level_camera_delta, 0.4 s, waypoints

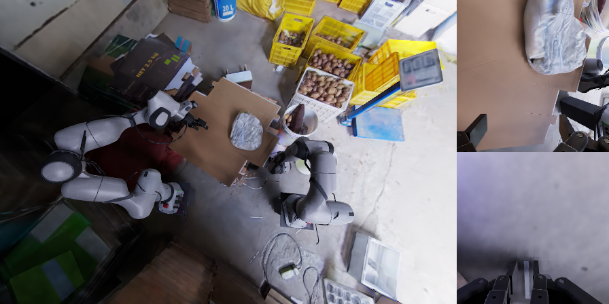R 383 1457 250, -10 99 -5, 52 1 -86, 23. L -197 862 388, 53 84 -14, 81 -54 -21, 88. Camera 1476, -3 97 26, 100 3 0

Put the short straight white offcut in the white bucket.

R503511501500498499501 L500500500500500500500
